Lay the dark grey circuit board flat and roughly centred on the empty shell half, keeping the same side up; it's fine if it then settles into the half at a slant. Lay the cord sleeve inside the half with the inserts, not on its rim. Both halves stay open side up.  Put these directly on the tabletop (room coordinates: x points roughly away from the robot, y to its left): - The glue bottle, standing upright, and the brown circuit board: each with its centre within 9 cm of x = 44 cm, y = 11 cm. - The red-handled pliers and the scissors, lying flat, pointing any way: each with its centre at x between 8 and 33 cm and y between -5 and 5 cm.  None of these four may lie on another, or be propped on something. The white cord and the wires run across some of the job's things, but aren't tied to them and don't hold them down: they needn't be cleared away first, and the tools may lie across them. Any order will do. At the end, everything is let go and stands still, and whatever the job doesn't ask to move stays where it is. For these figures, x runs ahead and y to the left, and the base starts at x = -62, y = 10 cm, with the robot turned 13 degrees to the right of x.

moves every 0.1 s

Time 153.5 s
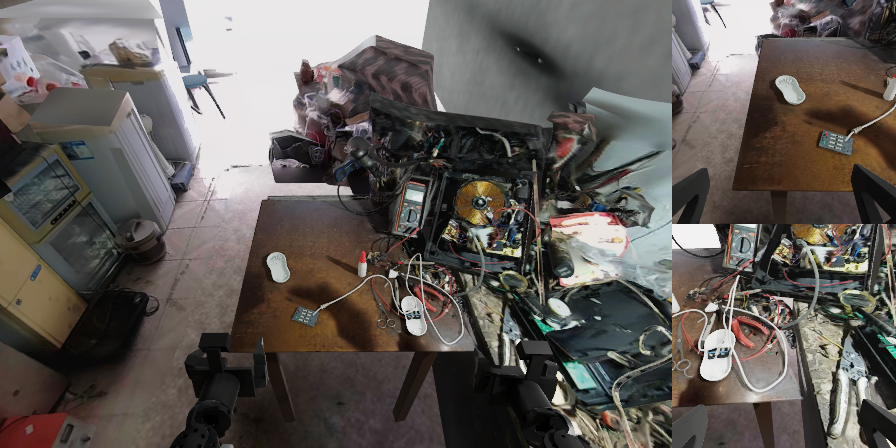C544 R581657324504540592600499496089e569642166 L452652327499534594600500501089e462643167 E500544

B520504500
B520504500
B519504500
B519504500
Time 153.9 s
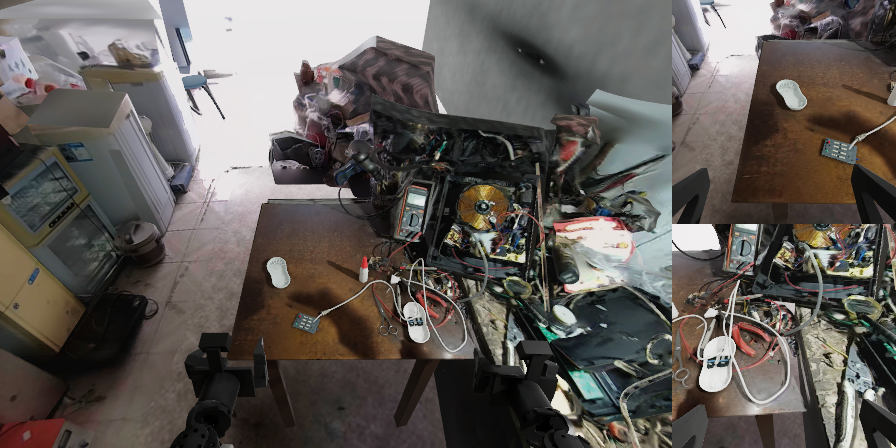C545 R580663321505540592600499495089e568648163 L451657325500534594600500500089e460648166 E500544

B519504500
B519504500
B519504500
B519504500
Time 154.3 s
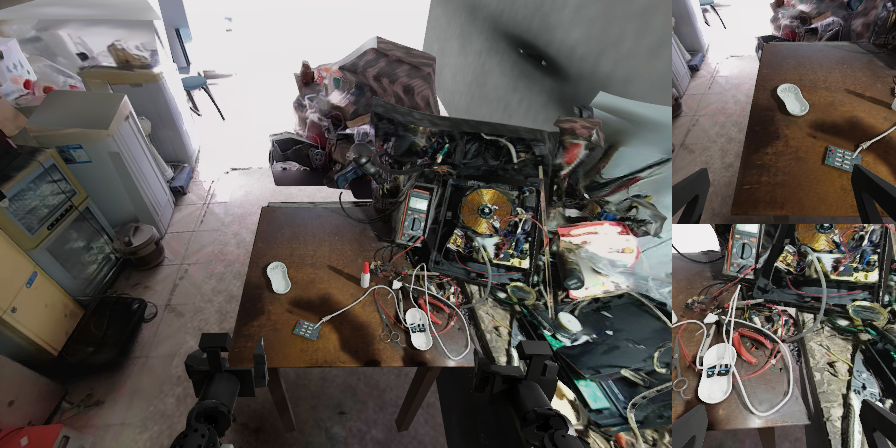C545 R581661322505540592600499495089e569645164 L452655326499534594600500501089e461646166 E500544

B519504500
B520504500
B520505500
B520505500
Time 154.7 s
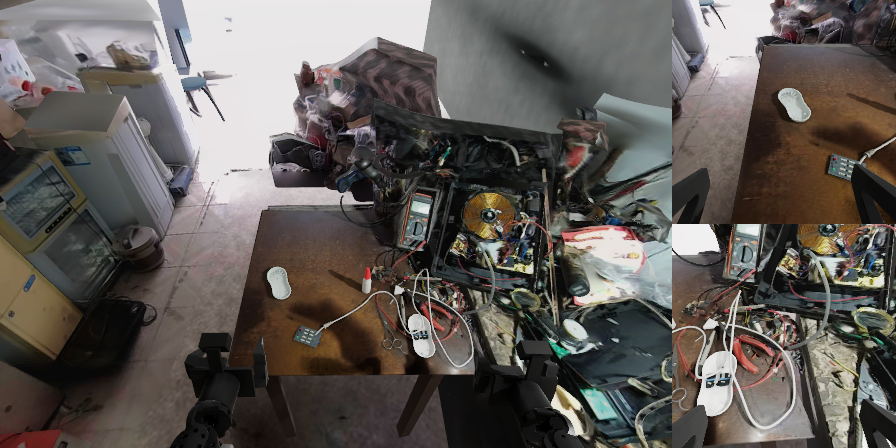C544 R581661324504540592600499495089e569645165 L452655327499534594600500501089e461646167 E500544

B520505500
B519504500
B519504500
B519504500
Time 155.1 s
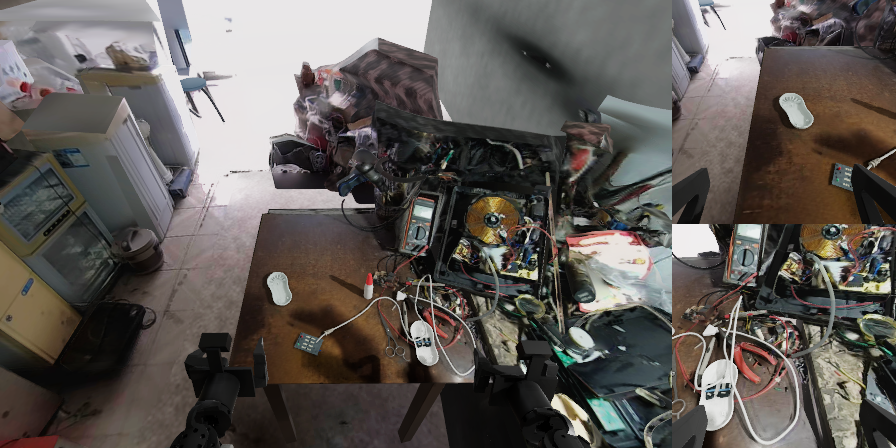C544 R579660323505540592600499494089e566645165 L450655327500534594600500500089e458646168 E500544

B519504500
B519504500
B519504500
B519504500
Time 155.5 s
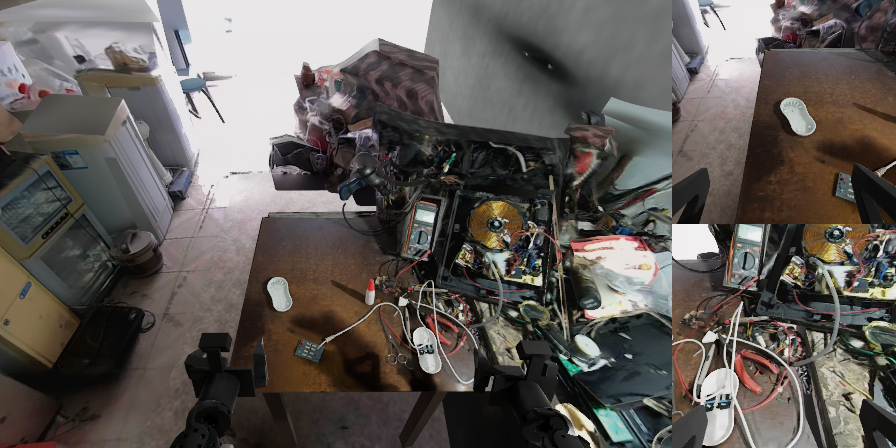C545 R580661323505540592600499495089e569645165 L451655326499534594600500501089e461646167 E500544

B519504500
B520504500
B520504500
B520504500
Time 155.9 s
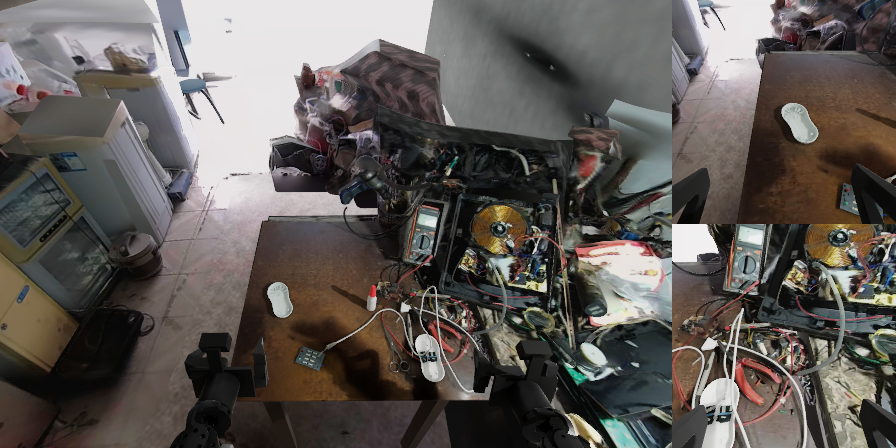C544 R581660326504540592600499495089e569644168 L452654329499534594600500501089e462645170 E500544

B520505500
B519505500
B519505500
B519504500
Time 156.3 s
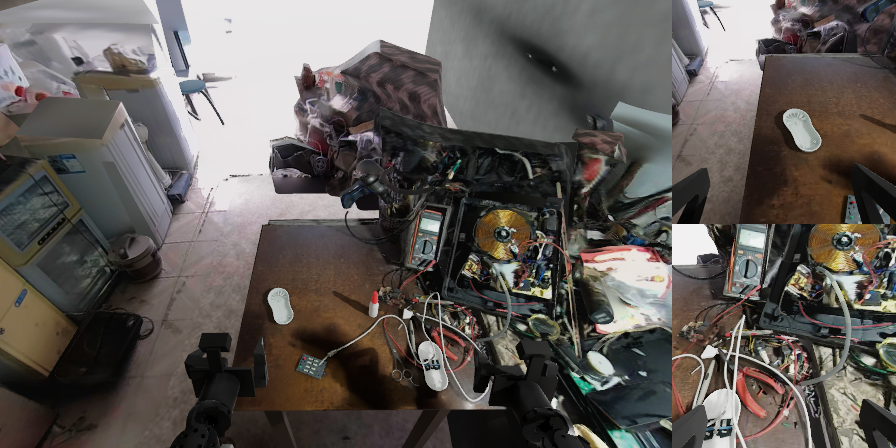C545 R581661324504540592600499496089e571646166 L452656326498534594600500502089e463647167 E500544

B519504500
B519504500
B519504500
B519504500
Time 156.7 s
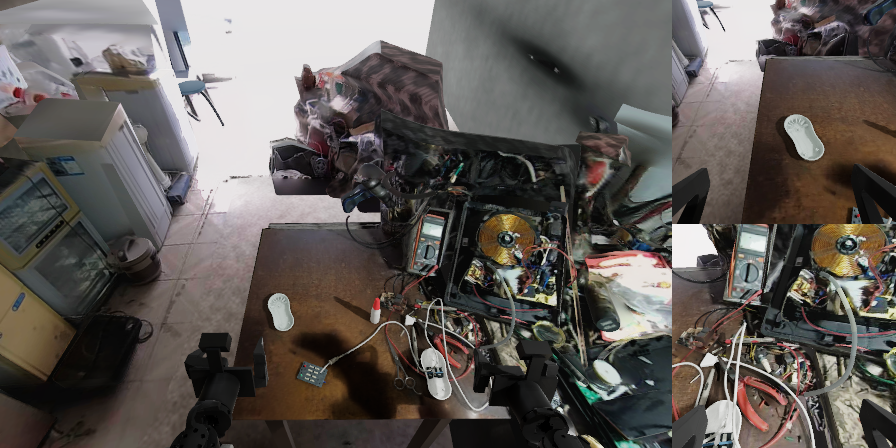C544 R577656326504540592600499496089e566640168 L448650329499534594600500501089e458641170 E500544

B520504500
B520504500
B520504500
B519504500
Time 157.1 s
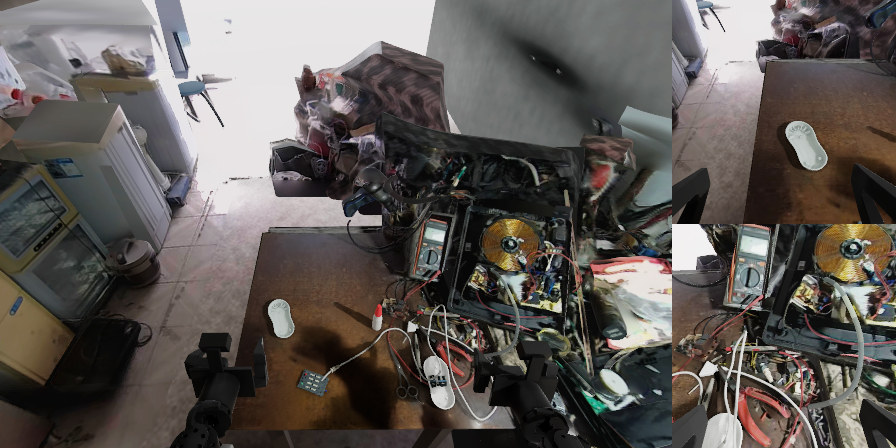C545 R583658326504540592600499496089e572642168 L454652328499534594600500502089e465643169 E500544

B519504500
B519504500
B519504500
B520504500
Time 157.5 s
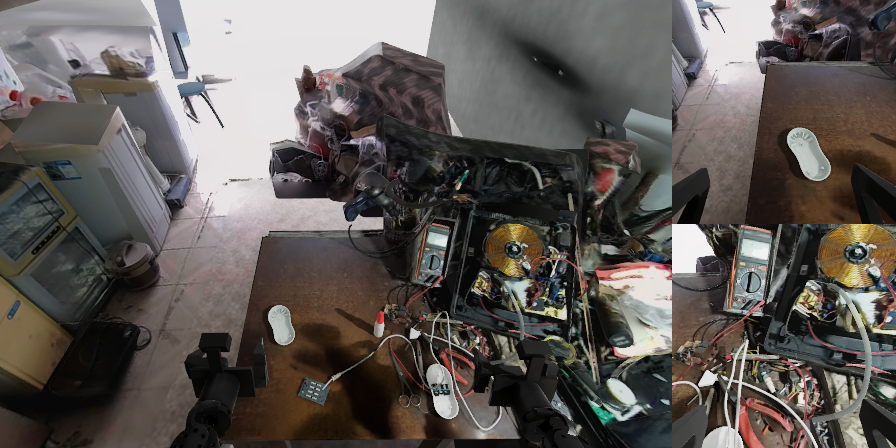C545 R583660323505540592600499495089e571645164 L455655326499534594600500501089e464646167 E500544

B519505500
B519505500
B519505500
B519504500
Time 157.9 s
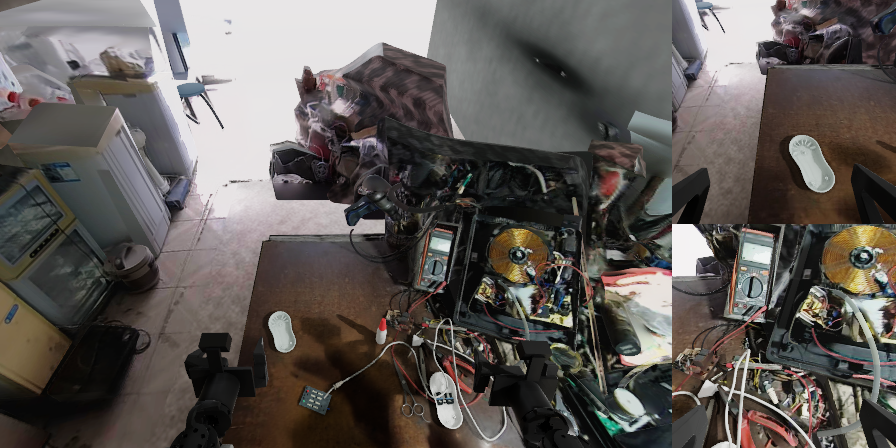C545 R583660324504540592600499496089e571644166 L454654327499534594600500501089e464645168 E500544

B520504500
B520504500
B520504500
B520504500
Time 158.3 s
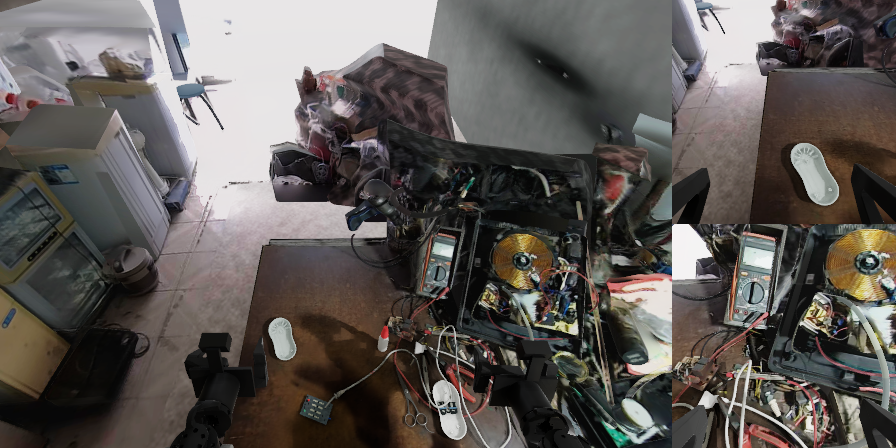C544 R580659327503540592600499497089e572643169 L451653327497534594600500503089e464644168 E500544

B519504500
B519504500
B519504500
B519504500
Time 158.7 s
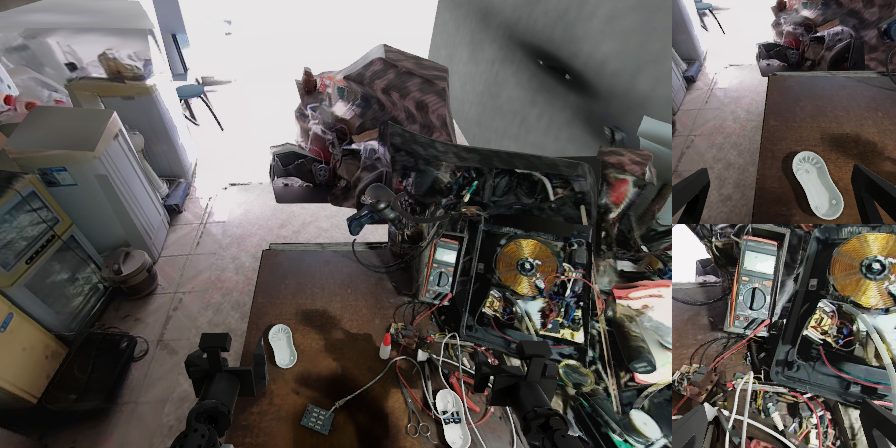C544 R581659323506540592600499494089e567644165 L452654329501534594600500499089e459645169 E500544

B514504500
B510503500
B505502500
hold
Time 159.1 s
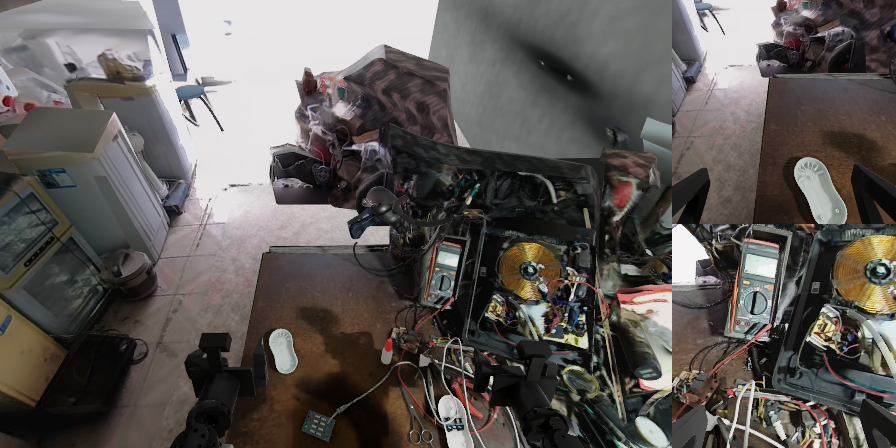C544 R581662323504540592600499496089e570647165 L452657326499534594600500501089e462648167 E500544

hold
hold
L508505492497502501500
L516512485493504501500
L527523473488507502500
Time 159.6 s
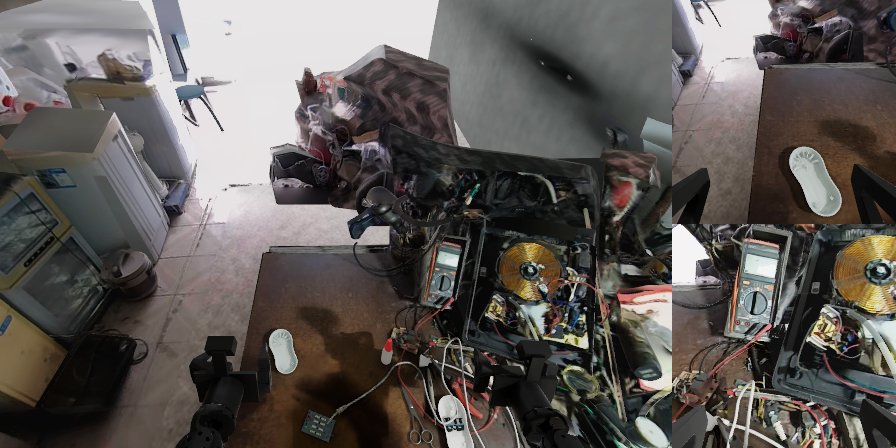C544 R581662323504540592600499496089e570647165 L456660323501540592600501499089e461647165 E500544

L533530464485509502500
L537534459483511503500
L537535458482511503500
L538534458483511503500
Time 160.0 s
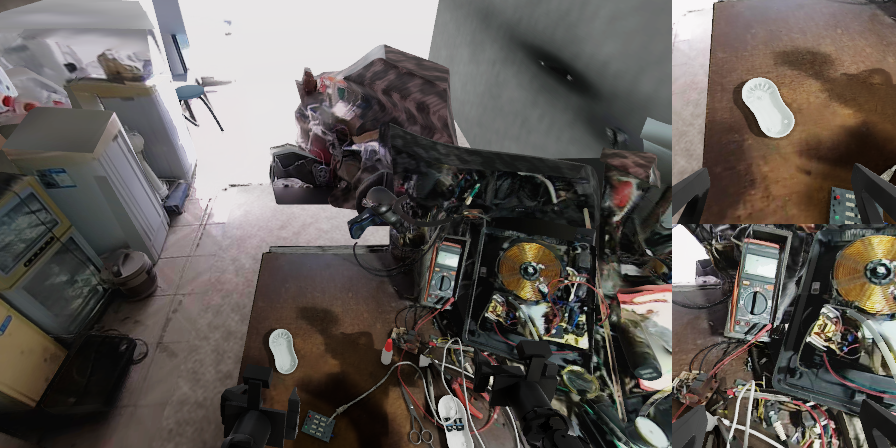C544 R581662323504540592600499496089e570647165 L471674308512560579599502484089e457642156 E500544

L538533459483511503500
L537534461483511503500
L535534464483511503500
L523529484487508503500
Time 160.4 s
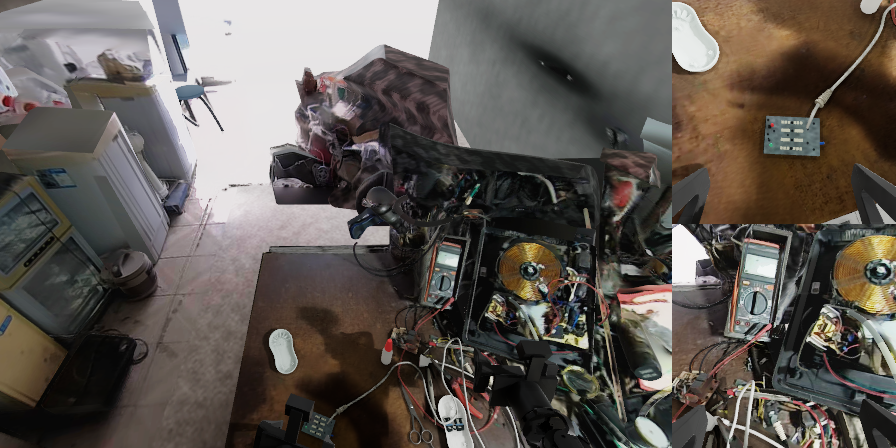C544 R581662323504540592600499496089e570647165 L486687292521577561595499469089e453640154 E500544

L512527502490506503500
L503512511496503502500
L499500509
L500497501
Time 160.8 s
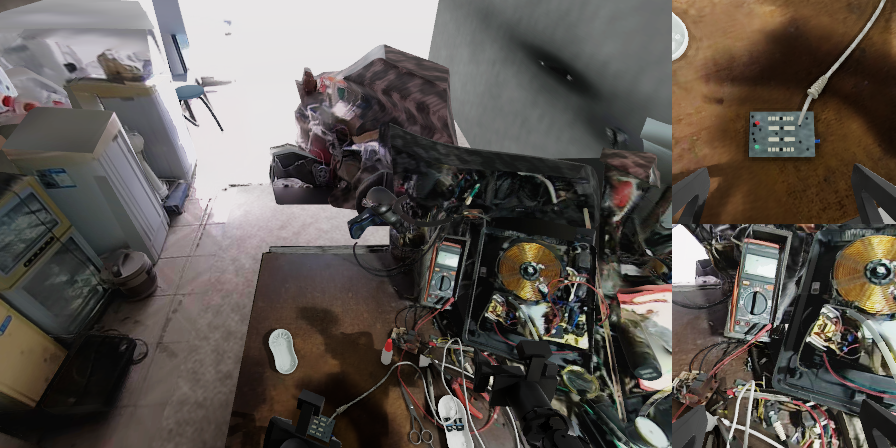C544 R581662323504540592600499496089e570647165 L488692295521581555594499466089e451644160 E500544

L500499498
hold
hold
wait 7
L503510506
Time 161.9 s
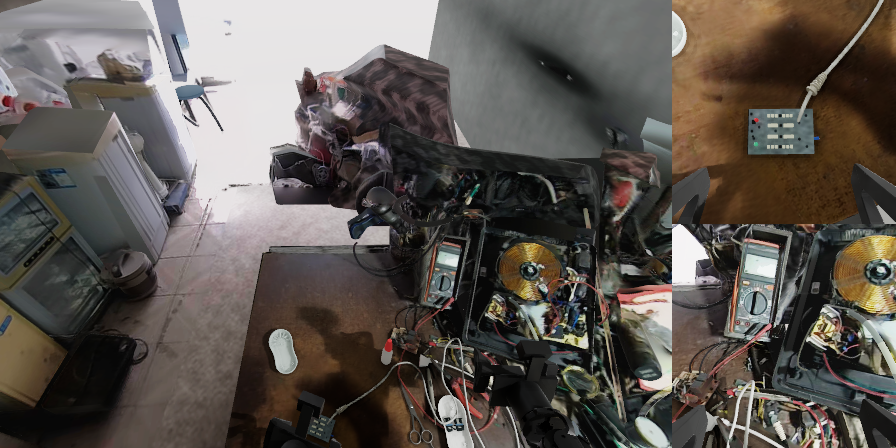C544 R581662323504540592600499496089e570647165 L488693295521581555594499465089e451644160 E500544

L505521512
L507527516
L506525519
L507518517
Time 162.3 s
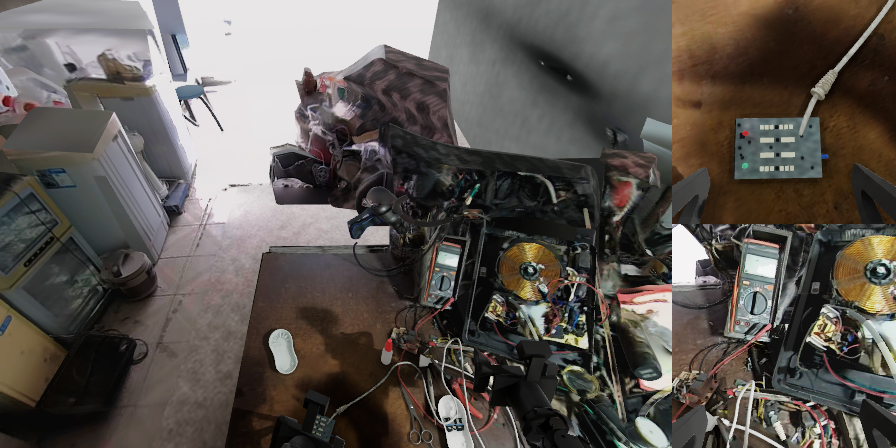C544 R581662323504540592600499496089e570647165 L489703298521582554594499465089e453646164 E500544

L505513514
L503508511
L503505509
L503503506
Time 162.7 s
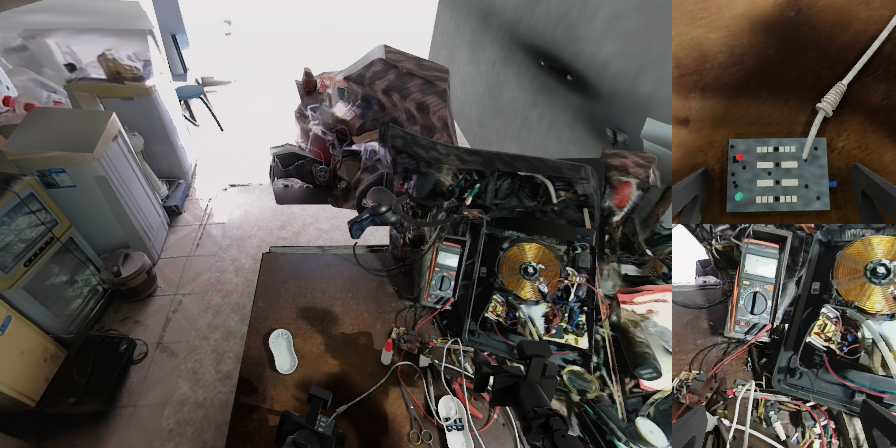C544 R581662323504540592600499496089e570647165 L491707302521581554593499465089e454648168 E500544

L503502505
L502500504
L501499503
L501499502
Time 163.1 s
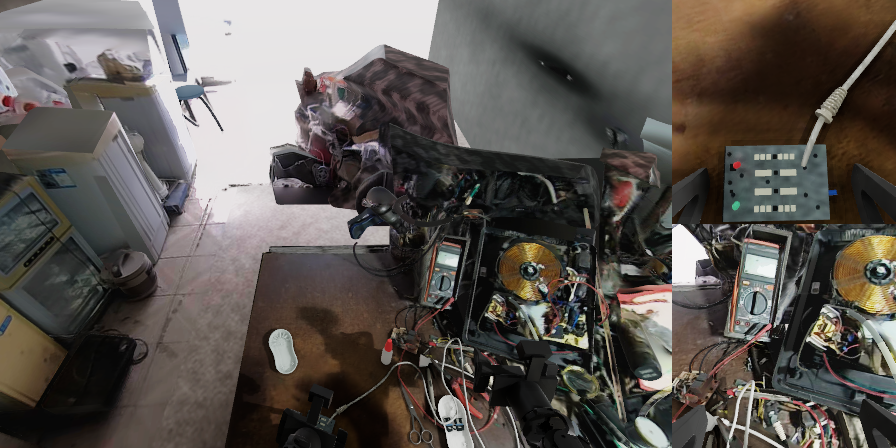C544 R581662323504540592600499496089e570647165 L491708303521581554594499465089e454648169 E500544

hold
hold
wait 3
L499499500500501499494
L497499501500501499494
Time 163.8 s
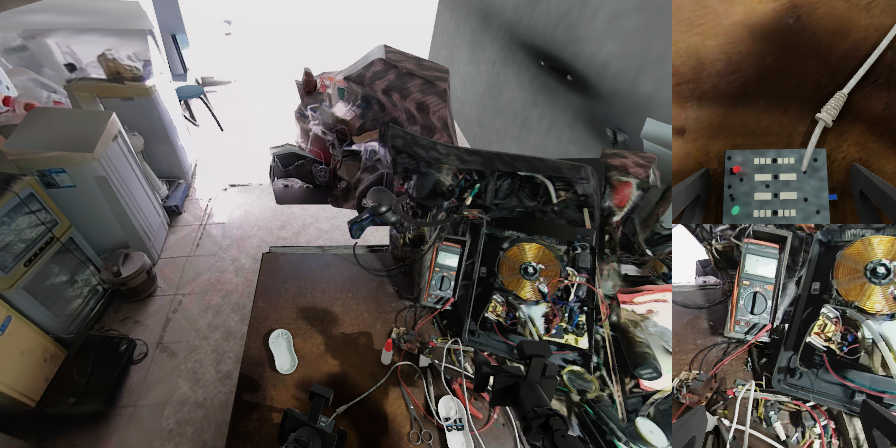C544 R581662323504540592600499496089e570647165 L492708303521581555594499465085e455648169 E500544

L496499501500500500460
L499499500500500500460
L500498499500500500460
L500498499500500500460
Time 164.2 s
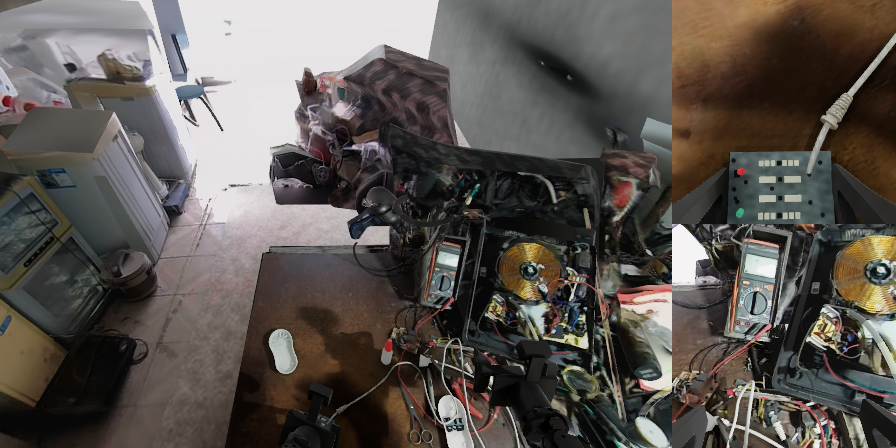C544 R581662323504540592600499496089e570647165 L491708304521581555594500465063e455649169 E500544

L500499499499500500460
L500498499499500500460
L500484499500503500490
L500470499500506500490
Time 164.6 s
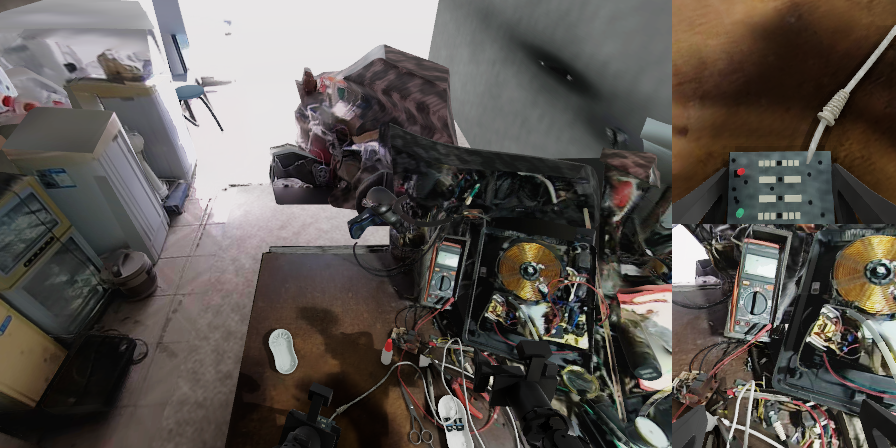C544 R581662323504540592600499496089e570647165 L491708303521581554593499464063e454649169 E500544

L492465513500516500490
L484465528501524500490
L472475548502529501490e409498574
L461483561503532503490e403491592
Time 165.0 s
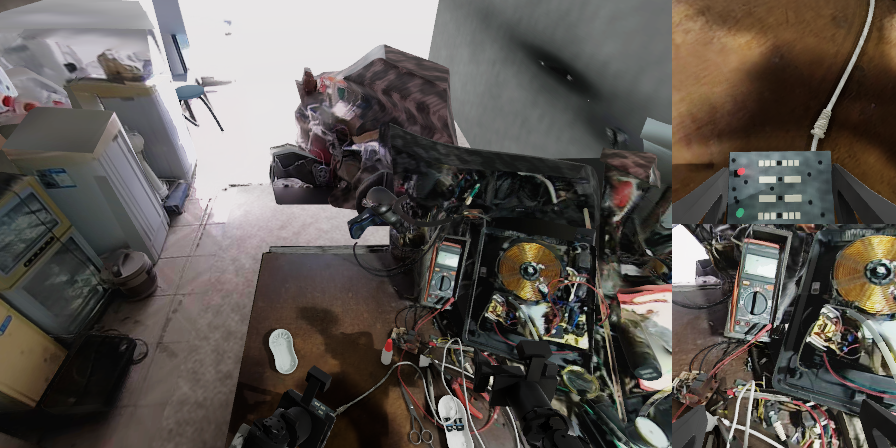C544 R581662323504540592600499496089e570647165 L490698309535581547583497444063e435649181 E500544

L456488570502535503490e404482605
L453490578502538502490e409474614
L447490584502540502490e417467620
L441490589502541503490e428461625
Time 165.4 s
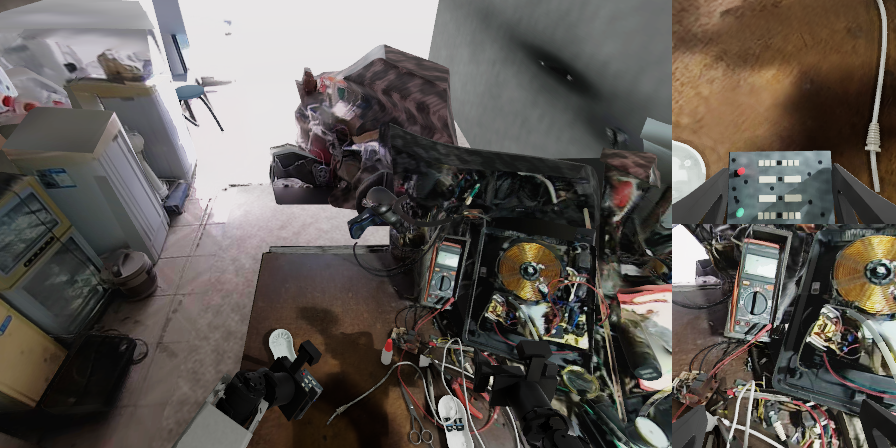C544 R581662323504540592600499496089e570647165 L484698323547580538565498424063e418647202 E500544

L442489584501538503490e441461616
L442489579501536503490e452461607
L447488566501529504490e462466588
L453487554501522504490e470471569
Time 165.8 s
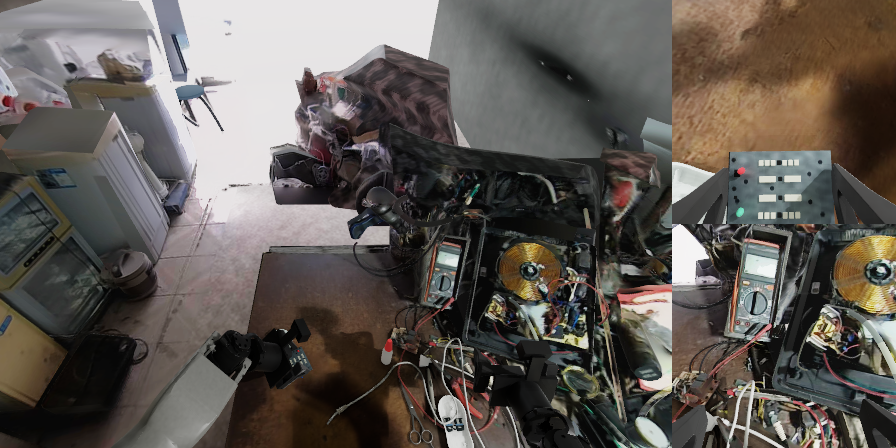C544 R581662323504540592600499496089e570647165 L478698335556579526545497411063e408642220 E500544

L461487541501515503490e478476550
L471488529501509503490e485483532
L484491516501503502490
L499496502
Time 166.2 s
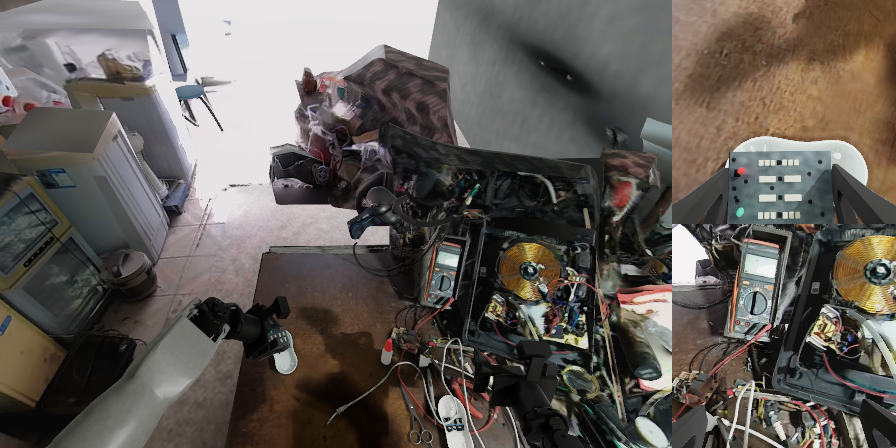C544 R581662323504540592600499496089e570647165 L467695346554581522536501407063e403637232 E500544

L505502495
L505500496
L503498499
L502498500
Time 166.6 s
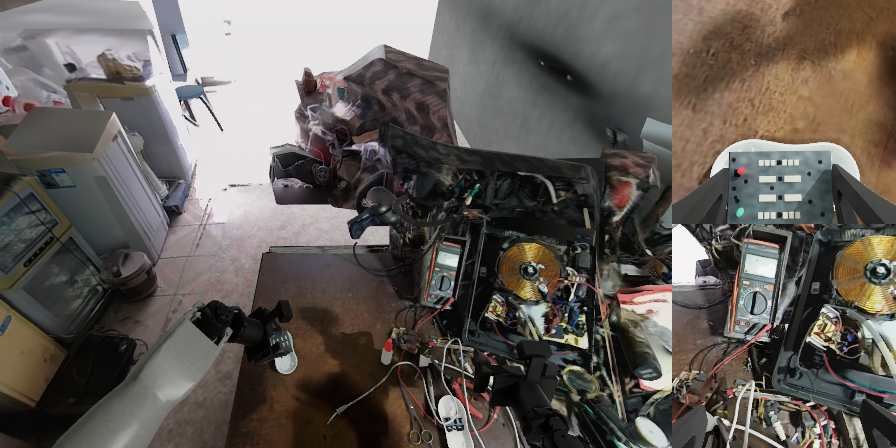C544 R581662323504540592600499496089e570647165 L468696344555581520535500406063e403637232 E500544

L502497500
L501497500
L500498500
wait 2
L499506500
L498514500500499501490
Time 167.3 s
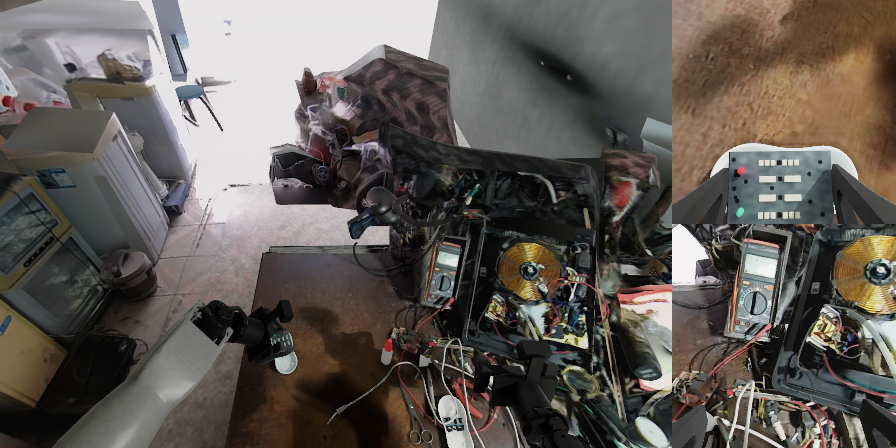C544 R581662323504540592600499496089e570647165 L469696344556581520535500406063e404637232 E500544

L499515500
L499515499
L500511499
L499508501
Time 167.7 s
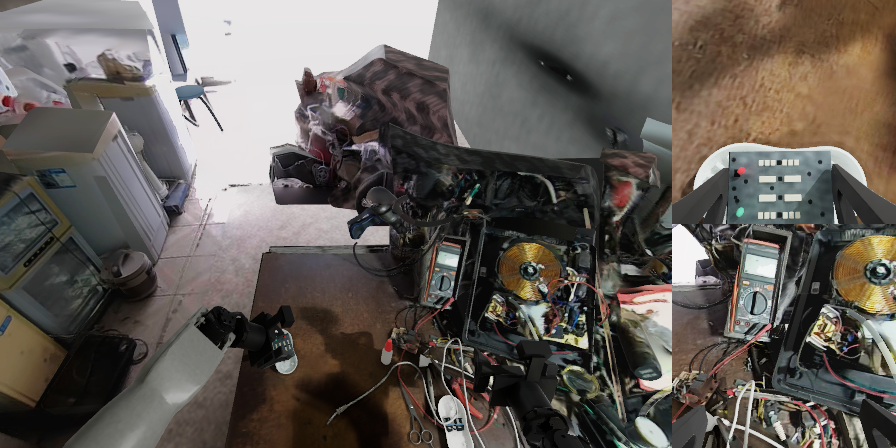C544 R581662323504540592600499496089e570647165 L469701344556581520535499406063e405638232 E500544

L499505500
L499504500
L499502500501500500514
L499501500501500500514
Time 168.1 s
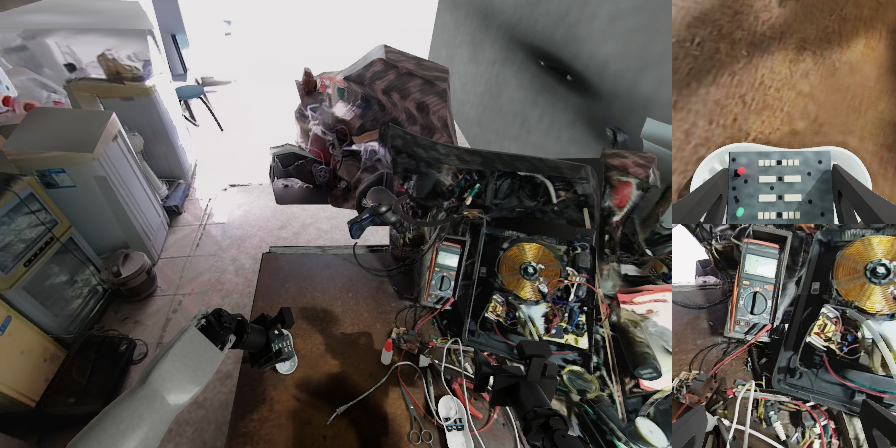C544 R581662323504540592600499496089e570647165 L469703344556580520535499406068e406639232 E500544

L499501500500499501513
hold
hold
hold
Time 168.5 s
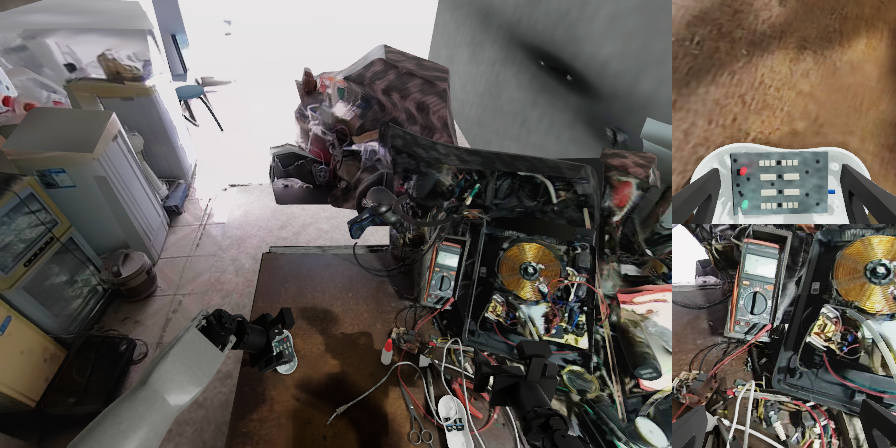C544 R581662323504540592600499496089e570647165 L469703344556580520535499406075e406639231 E500544

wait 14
L500493500
L500489500
L500481499
L501474500
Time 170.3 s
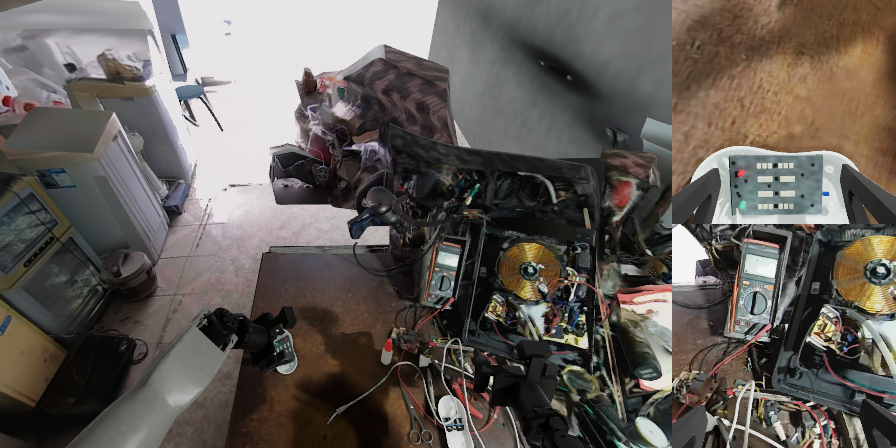C544 R581662323504540592600499496089e570647165 L470700344555581521536499407075e405638231 E500544

L498460501501501499500
L497449501501501498500
L516452497502500497494
L534463492502500497494
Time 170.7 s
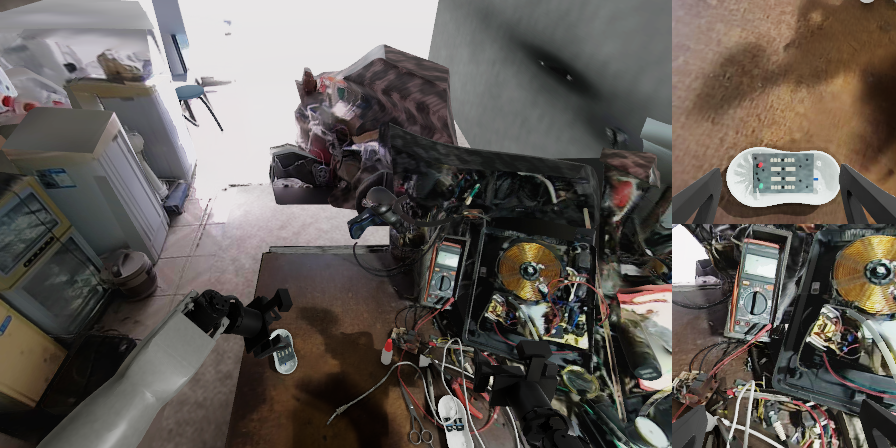C544 R581662323504540592600499496089e570647165 L469685345556580522537500407074e401636231 E500544

L554482484501501497493
L567495480500502496500
L569499481500501496500
L566496484501501496500
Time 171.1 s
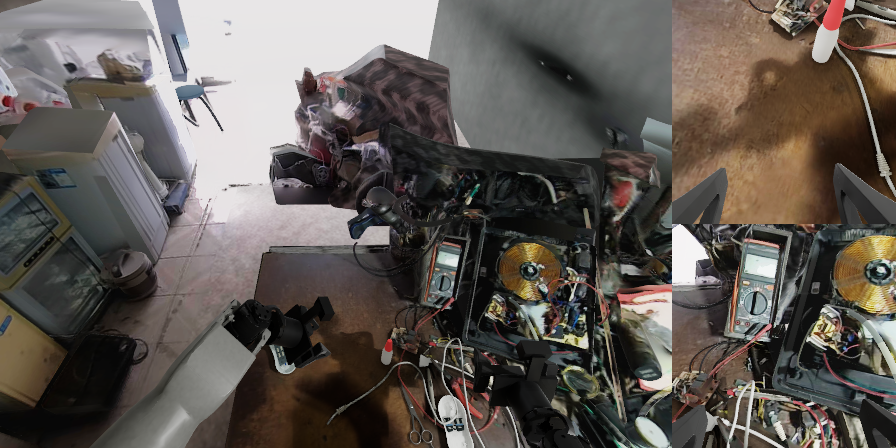C544 R581662323504540592600499496089e570647165 L496682337560577522536499407067e411642230 E500544

L561495486501501496495
L557495487501500496495
L544496490501500498495
L533496491
